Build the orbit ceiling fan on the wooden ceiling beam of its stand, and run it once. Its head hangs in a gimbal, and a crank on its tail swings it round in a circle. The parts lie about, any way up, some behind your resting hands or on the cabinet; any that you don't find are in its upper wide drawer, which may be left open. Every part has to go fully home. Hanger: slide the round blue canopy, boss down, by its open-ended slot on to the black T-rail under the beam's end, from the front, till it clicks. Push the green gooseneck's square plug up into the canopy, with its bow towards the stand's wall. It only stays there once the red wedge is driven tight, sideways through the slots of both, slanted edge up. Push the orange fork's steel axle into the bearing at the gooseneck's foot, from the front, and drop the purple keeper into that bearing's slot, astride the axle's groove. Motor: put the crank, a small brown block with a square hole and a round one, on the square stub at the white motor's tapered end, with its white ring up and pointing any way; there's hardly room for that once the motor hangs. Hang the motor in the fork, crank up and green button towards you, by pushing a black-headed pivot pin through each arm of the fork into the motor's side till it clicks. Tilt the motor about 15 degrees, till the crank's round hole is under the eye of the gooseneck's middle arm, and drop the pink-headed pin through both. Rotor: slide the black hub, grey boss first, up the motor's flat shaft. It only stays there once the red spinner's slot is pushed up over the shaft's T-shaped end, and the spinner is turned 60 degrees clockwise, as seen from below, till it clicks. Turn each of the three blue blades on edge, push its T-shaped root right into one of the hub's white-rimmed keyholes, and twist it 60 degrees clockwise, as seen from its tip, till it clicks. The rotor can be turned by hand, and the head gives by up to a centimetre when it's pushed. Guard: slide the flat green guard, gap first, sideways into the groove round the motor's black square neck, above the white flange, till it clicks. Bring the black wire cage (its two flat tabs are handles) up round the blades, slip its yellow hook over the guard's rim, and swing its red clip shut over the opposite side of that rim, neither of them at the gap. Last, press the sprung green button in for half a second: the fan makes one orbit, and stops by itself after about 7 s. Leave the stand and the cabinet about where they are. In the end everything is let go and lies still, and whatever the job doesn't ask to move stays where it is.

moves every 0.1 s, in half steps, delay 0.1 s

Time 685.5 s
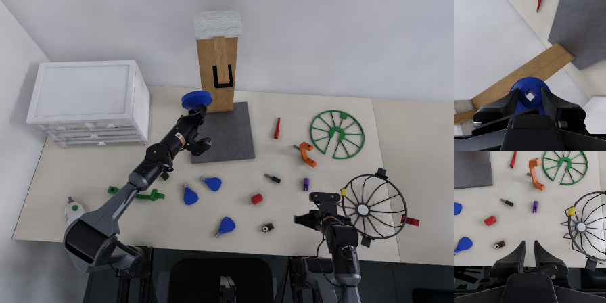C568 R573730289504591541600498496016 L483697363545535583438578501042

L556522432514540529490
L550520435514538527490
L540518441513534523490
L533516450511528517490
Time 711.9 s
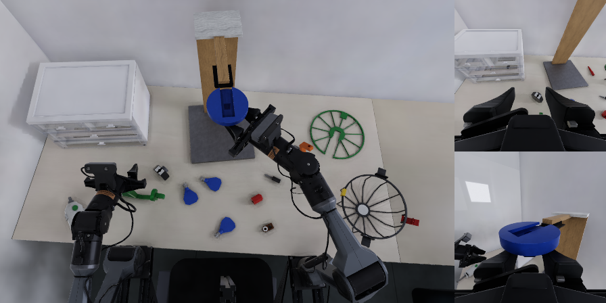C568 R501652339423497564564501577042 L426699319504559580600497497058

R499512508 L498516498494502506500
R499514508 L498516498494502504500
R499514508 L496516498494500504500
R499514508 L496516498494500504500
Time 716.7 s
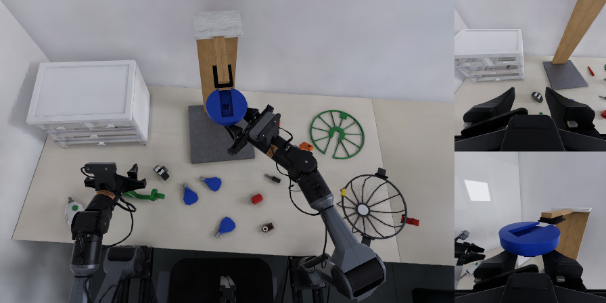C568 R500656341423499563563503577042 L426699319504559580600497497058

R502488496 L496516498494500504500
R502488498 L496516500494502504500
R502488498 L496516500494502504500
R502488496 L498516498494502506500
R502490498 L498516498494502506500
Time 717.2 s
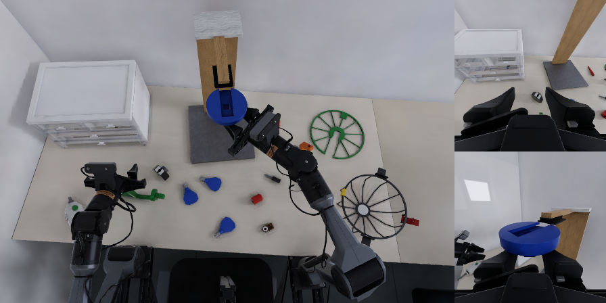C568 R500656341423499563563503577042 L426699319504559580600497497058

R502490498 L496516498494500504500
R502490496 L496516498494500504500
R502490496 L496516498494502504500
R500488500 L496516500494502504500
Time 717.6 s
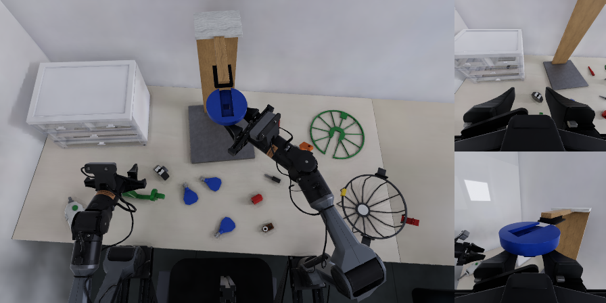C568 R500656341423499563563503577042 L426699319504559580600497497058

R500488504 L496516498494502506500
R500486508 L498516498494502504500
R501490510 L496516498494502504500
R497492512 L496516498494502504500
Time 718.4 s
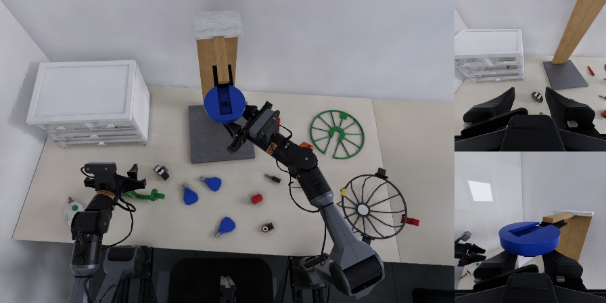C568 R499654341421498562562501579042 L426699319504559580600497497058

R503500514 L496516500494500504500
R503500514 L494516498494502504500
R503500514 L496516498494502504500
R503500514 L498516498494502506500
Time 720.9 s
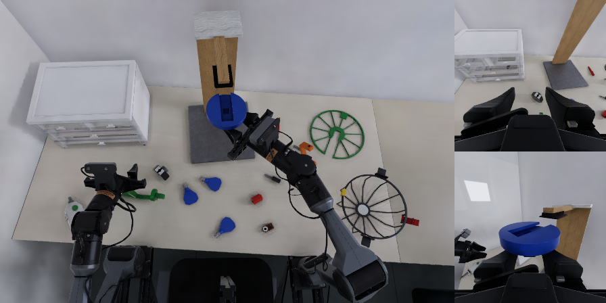C568 R500659339423499564564504577042 L426699319504559580600497497058

R499508482 L496516498494502504500
R499510482 L498516498494502506500
R497510482 L498516498494502504500
R497504482 L498516498494500504500
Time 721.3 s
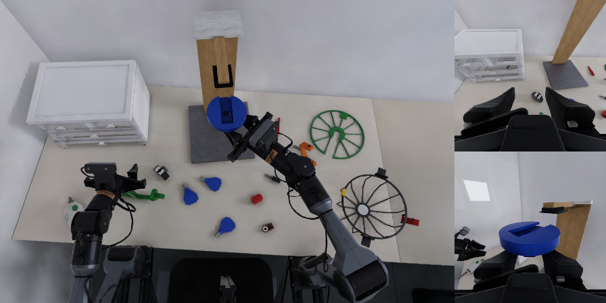C568 R501662339424499564564504576042 L426699319504559580600497497058

R499498482 L496516500494500504500
R499494482 L496516500494500504500
R499492482 L496516498494502504500
R499492484 L496516498494502504500
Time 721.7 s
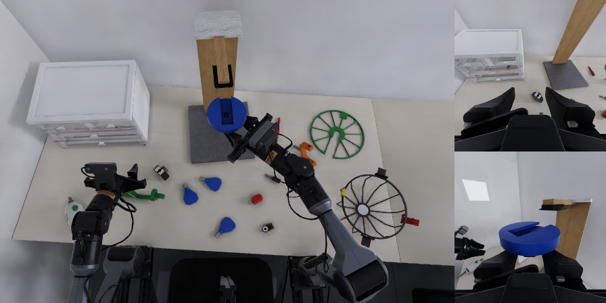C568 R500663339424499565564504576042 L426699319504559580600497497058

R497492484 L496516498494502506500
R497494484 L496516498494502504500
R497492484 L496516498494500504500
R497492484 L496516498494502506500
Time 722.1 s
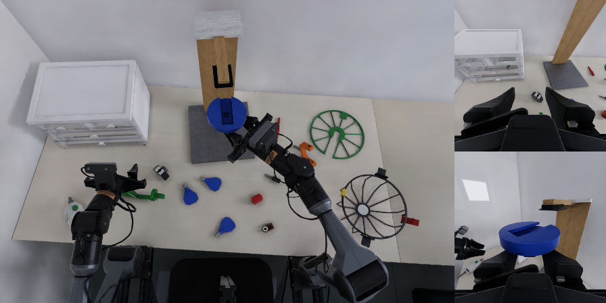C568 R500663339424499565564504576042 L426699319504559580600497497058

R499494484 L496516498494502506500
R499494484 L496516498494502504500
R497494484 L496516500494502504500
R497492482 L496516500494502506500
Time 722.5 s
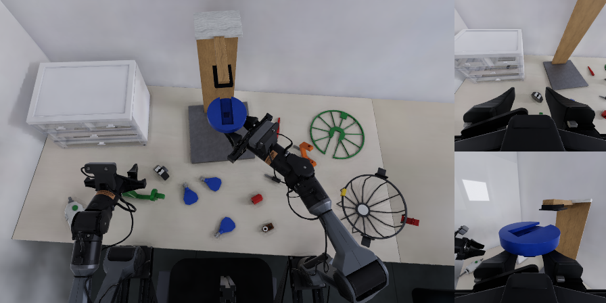C568 R501663339424499565564504576042 L426699319504559580600497497058

R499494484 L498516498494502504500
R497494484 L496516498494500504500
R497494484 L496516498494500504500
R497494484 L496516498494502506500
R497494484 L496516498494502506500
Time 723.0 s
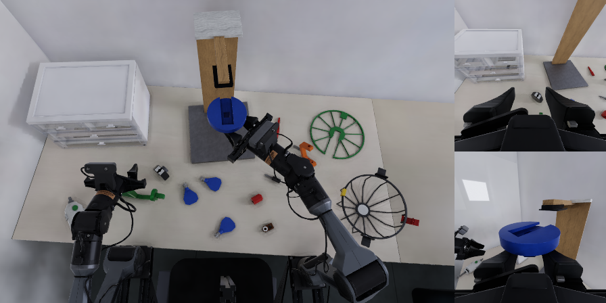C568 R501663339424499565564504576042 L426699319504559580600497497058

R499494484 L496516498494502506500
R497494482 L496516498494502504500
R497494486 L498516500494502504500
R497494486 L498516500494502506500
R497494488 L498516498494502504500
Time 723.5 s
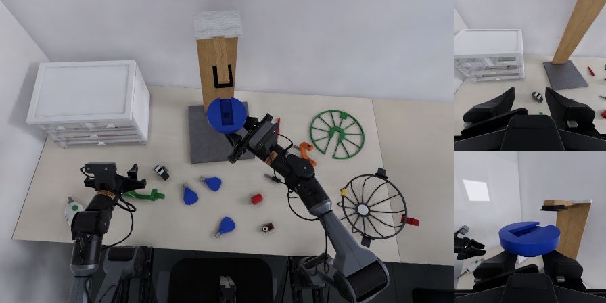C568 R500662338423499564564503577042 L426699319504559580600497497058

R497494488 L496516498494502504500
R499494488 L496516498494502506500
R499496488 L496516498494502506500
R497496488 L496516498494500504500
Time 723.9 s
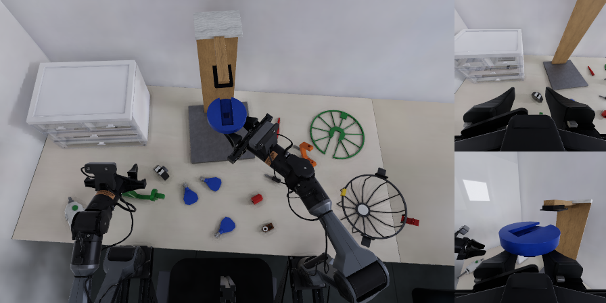C568 R500662338423499564564503577042 L426699319504559580600497497058

R499496488 L496516498494500504500
R499494488 L496516498494500504500
R499494488 L496516500494502504500
R497496488 L498516500494502504500
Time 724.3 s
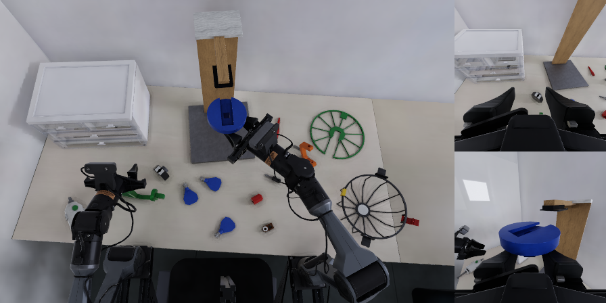C568 R500662338423499564564503577042 L426699319504559580600497497058

R500486494 L498516498494502506500
R502476500 L498516498494502504500
R502466504 L496516498494502504500
R502462506504498500490 L496516498494502504500
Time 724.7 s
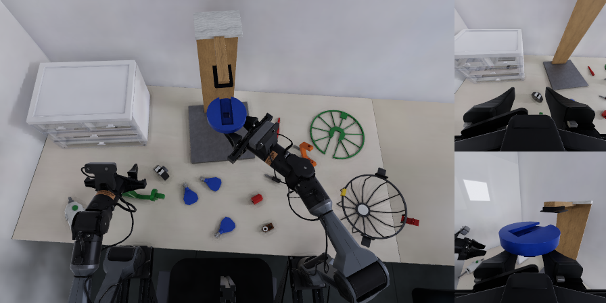C568 R501660339423499564564503577042 L426699319504559580600497497058

R502466508 L496516498494502506500
R500468508 L496516498494502504500
R498478504 L496516500494500504500
R498488500 L496516498494502506500
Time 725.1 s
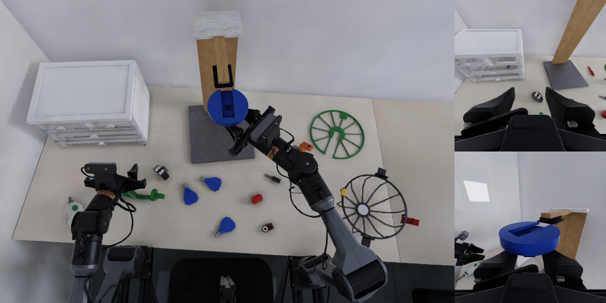C568 R501655340423498564564502577042 L426699319504559580600497497058

R498496498 L496516498494502506500
L496516498494502504500
L496516498494502504500
R500496498 L496516498494502506500
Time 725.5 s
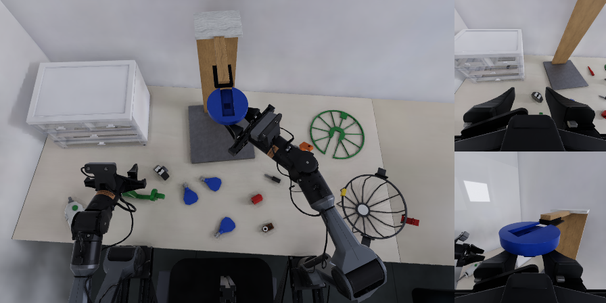C568 R501655341423498564564502577042 L426699319504559580600497497058

R500496498 L498516498494502504500
R500496498 L496516500494500504500
L496516500494500504500
L496516498494500506500
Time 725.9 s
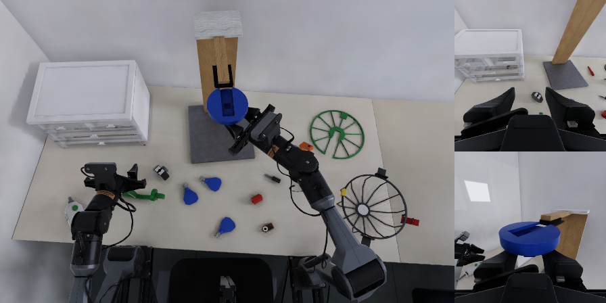C568 R501654341423498564564502577042 L426699319504559580600497497058

L496516498494502506500
L496516498494502504500
L496516498494502504500
L498516498494502504500
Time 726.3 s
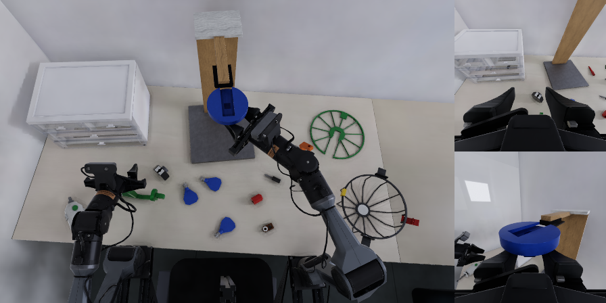C568 R501654340423498564563502577042 L426699319504559580600497497058

R500500502 L498516498494502504500
R499500508 L498516500494502504500
R499500510 L496516500494502506500
R499500512 L496516498494502504500
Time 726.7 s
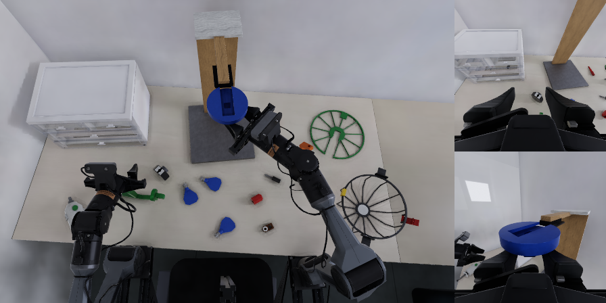C568 R501654341423498563563502577042 L426699319504559580600497497058

R497500512 L496516498494500504500
R495500516498502500490 L498516498494502504500
R497502514 L496516498494500504500
R500502508 L496516498494502506500
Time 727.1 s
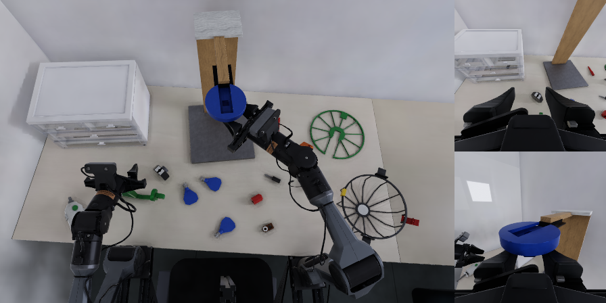C568 R500654343422498562562502578042 L426699319504559580600497497058

L496516498494502506500
L496516498494502506500
L496516498494502504500
L496516498494502504500
L496516500494502506500
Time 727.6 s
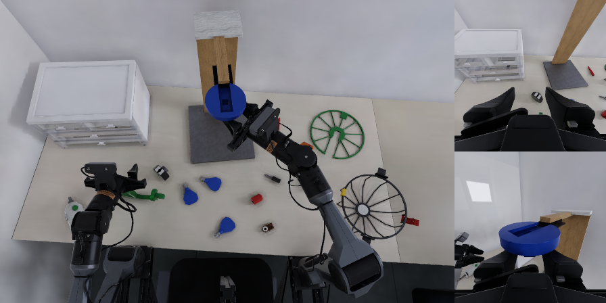C568 R500654343422498563562502578042 L426699319504559580600497497058

L496516500494502506500
L496516498494502504500
L496516498494502504500
L496516498494502506500
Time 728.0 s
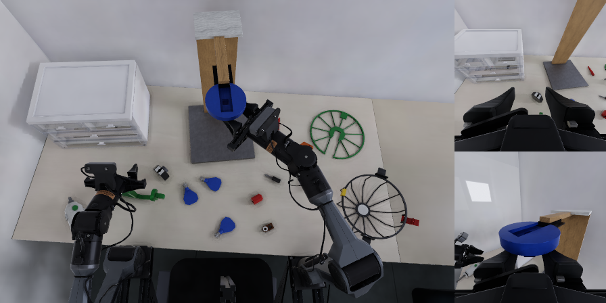C568 R500654343422498563563502578042 L426699319504559580600497497058

L498516498494502504500
L498516498494500504500
R499500510 L496516498494500504500
R501500520500502500490 L496516498494500504500
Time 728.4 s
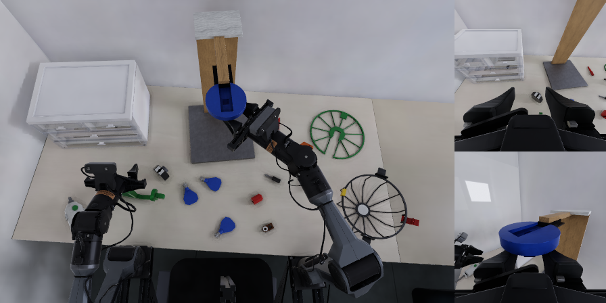C568 R500654344422498563563502578042 L426699319504559580600497497058

R500500526 L496516498494502506500
R502500530 L496516500494502506500
R502500530 L496516500494502504500
R502498530 L496516498494502504500
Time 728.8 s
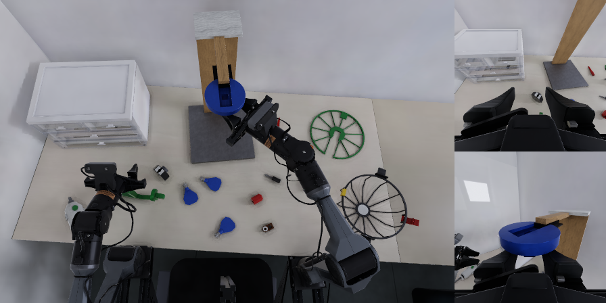C568 R499654347423498564564502577042 L426699319504559580600497497058

R502498528 L496516498494502506500
R502498528 L498516498494502504500
R502498528 L498516498494502504500
R502498528 L496516498494502504500
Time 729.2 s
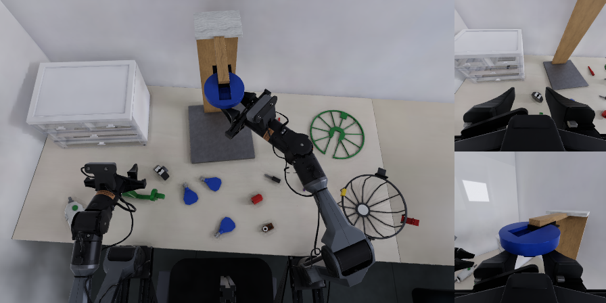C568 R499654353423498564564502577042 L426699319504559580600497497058

R502498528 L496516498494500504500
R502496530500502500490 L498516498494502504500
R502496528 L496516500494500506500
R504496526 L496516500494502506500
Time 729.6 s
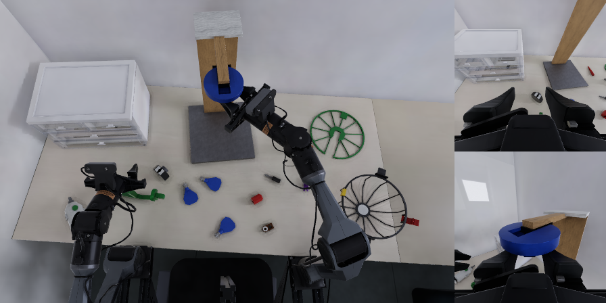C568 R498654356423499564564502577042 L426699319504559580600497497058

R504496526 L496516498494500504500
R504496526 L496516498494502504500
R503496524 L496516498494502504500
R503496524 L496516498494502504500
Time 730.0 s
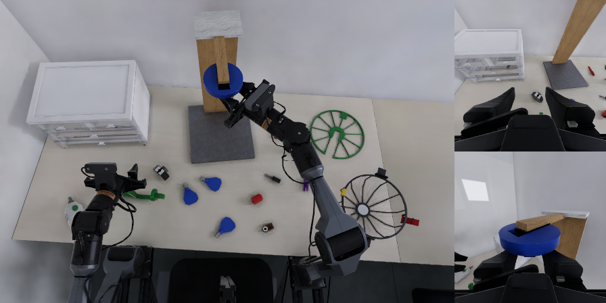C568 R498654360423499564564502577042 L426699319504559580600497497058

R503496520 L496516498494502504500
R505496514 L498516498494502504500
R504496508 L498516498494502504500
R504496506 L498516500494502504500
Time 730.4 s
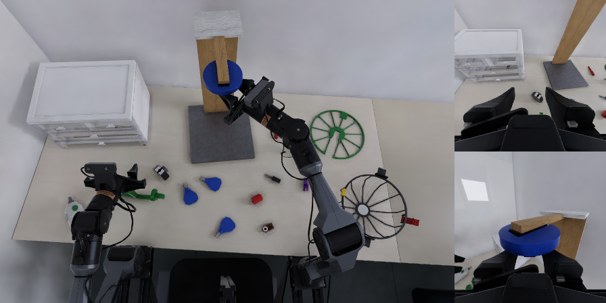C568 R498654361423499564564502577042 L426699319504559580600497497058

R504496506 L496516500494500506500
R504496506 L496516498494500504500
R504496506 L496516498494500504500
R504496506 L496516498494502504500
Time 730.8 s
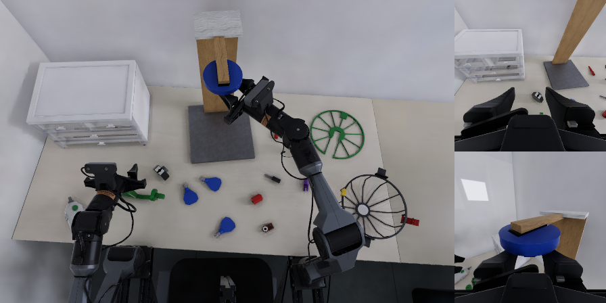C568 R498654361423499564564502577042 L426699319504559580600497497058

R504496506 L496516498494502504500
R504496504 L498516498494502504500
R504496504 L498516498494502504500
R504496506 L496516498494502504500
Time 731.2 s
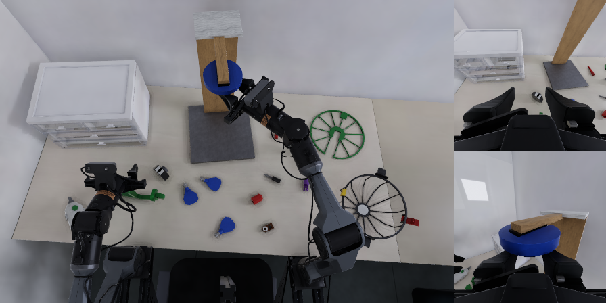C568 R498654361423499564564502577042 L426699319504559580600497497058

R504496506 L496516500494502506500
R504496504 L496516500494502506500
R500498500 L496516498494502504500
R498502496500500500490 L498516498494502504500
R496502496 L498516498494502504500
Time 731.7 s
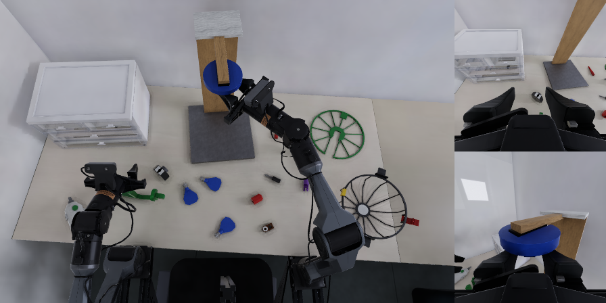C568 R498654361423499564564502577042 L426699319504559580600497497058

R498502496 L498516498494502504500
R498502496 L496516498494500506500
L496516498494500504500
L496516498494500504500
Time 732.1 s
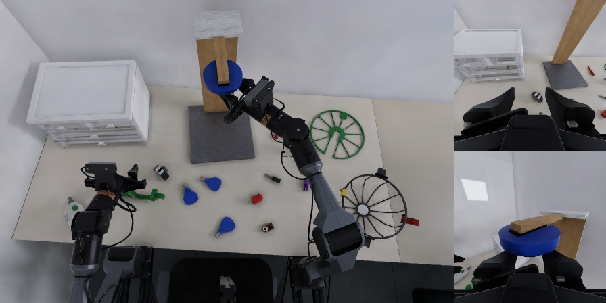C568 R498654361423499564564502577042 L426699319504559580600497497058

L496516498494502504500
L496516500494502504500
L496516500494502504500
L496516498494502504500
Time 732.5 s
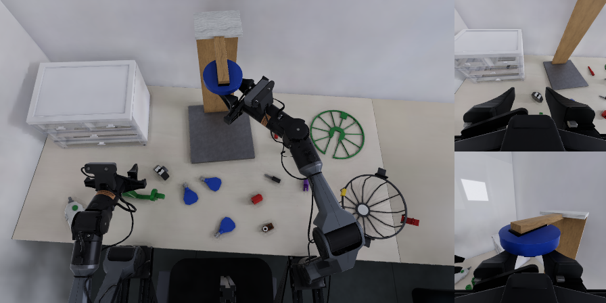C568 R498654361423499564564502577042 L426699319504559580600497497058

L496516498494502504500
L498516498494502504500
L498516498494502504500
L498516498494502504500
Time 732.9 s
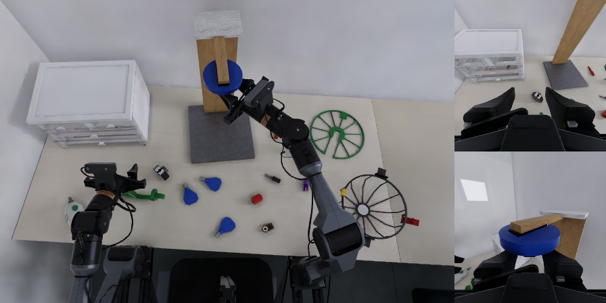C568 R498654361423499564564502577042 L426699319504559580600497497058

L496516498494502506500
L494544500478502507478
R500502498 L490574501464502508478
R500502500500500500514 L486592499455502511489
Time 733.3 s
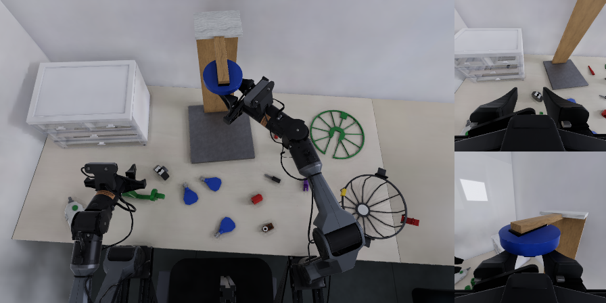C568 R498654361424499564564502576042 L426702319504563577600497497038

R500500500500500500514 L484600499449504513500
R500500498500500500511 L478600497447506513500
L476598498447506515500
R510502493 L474592494449508513500
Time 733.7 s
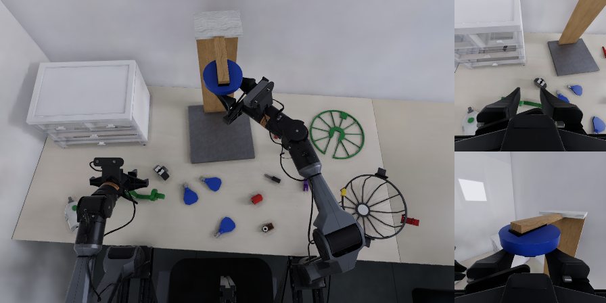C568 R498654361424499565565502576054 L424715319502580561600500496037

R517502489 L473588492451508513500
R529502480 L471584486451510511500
R538500474 L473582482450512509500
R529500478 L479558483464510506500
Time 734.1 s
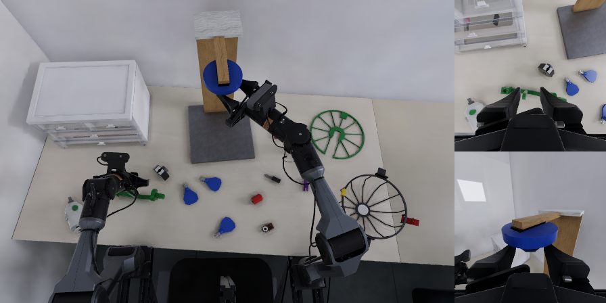C568 R501654359425499566566503575054 L421728318500593538600503494037

R526500474 L483550481466510506500
R526500474 L483548479468510504500
R528500474 L483550479466510504500
R519498483 L485538481474508504500
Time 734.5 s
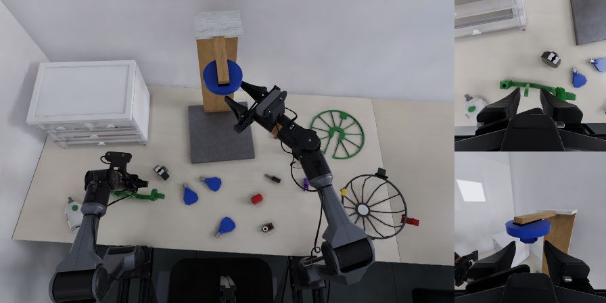C568 R506655355425499567567503575054 L418736316500598521599503490037

R509500489 L489532483476508501500
R504500496 L489530483478508501500
L489530481478508501500
L489528481480506501500
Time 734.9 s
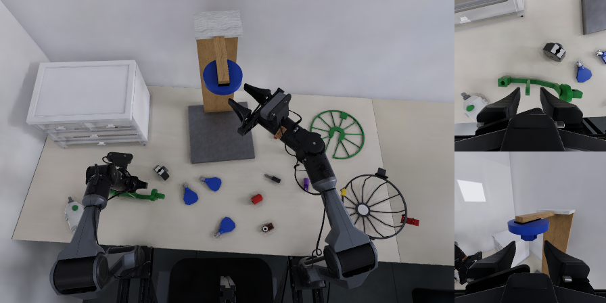C568 R507654354425499566566503575054 L417740315500599513599502488037

L489526481480506501500
L489526483480506501500
L489526483478508501500
L491520485482508501500
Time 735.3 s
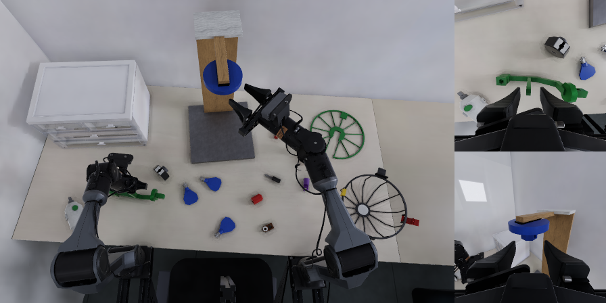C568 R508654353424498565565502576054 L417743314500600507599500487037

L493516486486506501500
L493512486490506501500
L493510488492506502500
L493510488492506502500
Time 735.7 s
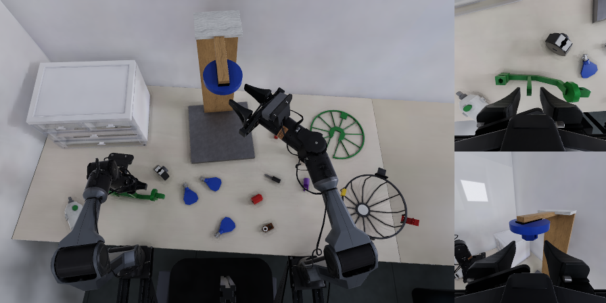C568 R508654353424498565565502576054 L416743313501600505599500486037

L495510488492504500500
L495510488492504500500
L495510488492504500500
L495510488492506502500
L495510488492506502500
L495510488492506500500
L495510488492504500500
L495510488492504500500
L495510488492504502500
L495530488492506502500
L495548488492506500500
L495562488490506501500
L495562490492506500500
L495548490492506500500
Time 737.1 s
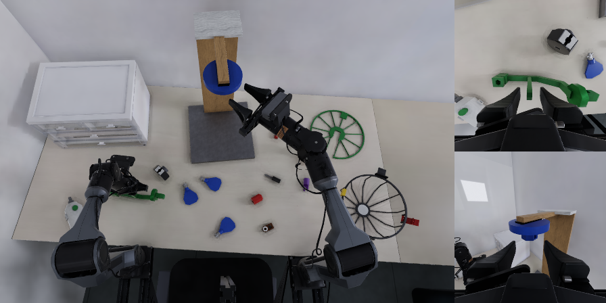C568 R508654354424498565565502576054 L416749313500600503599500486037

L495542488494506500500
L497540486492506500500
L497538486492506500500
L497532486492504500500
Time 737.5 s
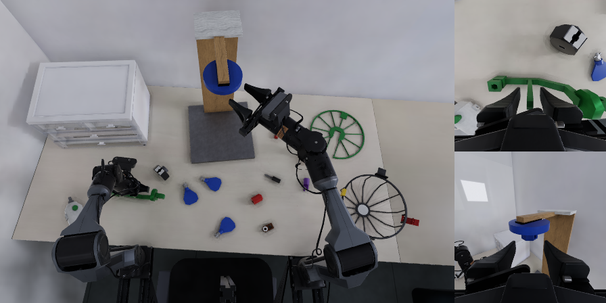C568 R508654354424498565565502576054 L416753313500600504599500485037

L497530486492504500500
L497532486492506500500
L497534486492506500500
L497534484492506500500
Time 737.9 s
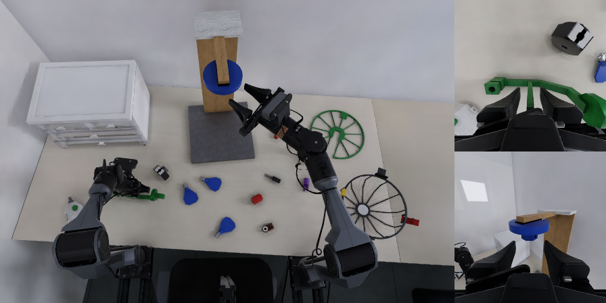C568 R508654354424498565565502576054 L416756314500600504599500485037

L497526484492504500500
L497520484492504500500
L497518484492504500500
L497518484492506500500
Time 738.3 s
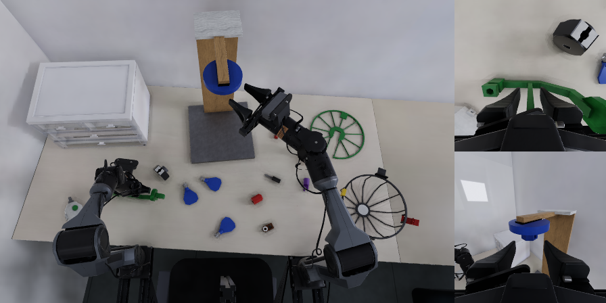C568 R508654354424498565565502576054 L416757314500600504599500485037

L497518484492506500500
L499516484492504500500
L499516482492504500500
L497516482492504500500
L497516482492506500500
L497516484492506500500
L497516484492504500500
L497516484492504500500
L497516484492504500500
L497520480490506501500
L497524476488508501500
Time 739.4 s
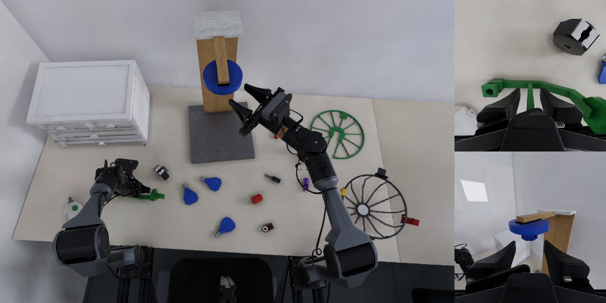C568 R508654354424498565565502576054 L416758313500600503599500485037

L497522478488508501500
L497516482492506500500
L497512486494506500500
L497510488494504500500
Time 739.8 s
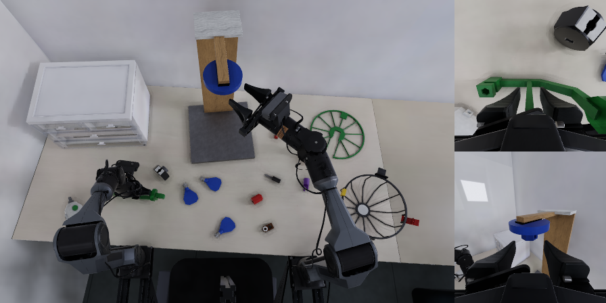C568 R508654354424498565565502576054 L416759312501600501599499484037

L497510488494504500500
L497510488494504500500
L497510490494504500500
L497510490494504500500
L497508488494504500500
L497508490496504500500
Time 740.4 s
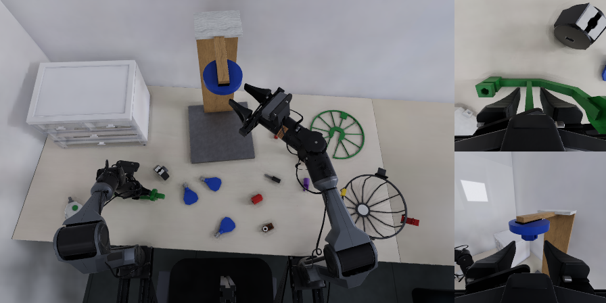C568 R508654354424498565565502576054 L416760312501600500599499483037

L497508490496504500500
L497508490494504500500
L497508490494504502500
L497508490496504502500
L497508490496504500464
L497508490496502500464
L497508490494502500480
L497508490494504500492
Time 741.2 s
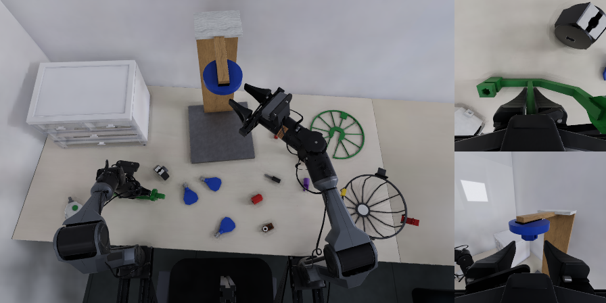C568 R508654354424498565565502576054 L416760312500600500599500483010

L497508490494504500492
L499508490496504500492
L497508490
L497508490
L497508490494504500492
L497508490494504500492
L497508490
L497508490
L497508490
L499508490
L499506490
L500506492
L500506492
L500506492
L500506492
L500506492
L500506492
L500506492
L500506494
L500506494
L500506494
L500490492
L500472492
L500474494
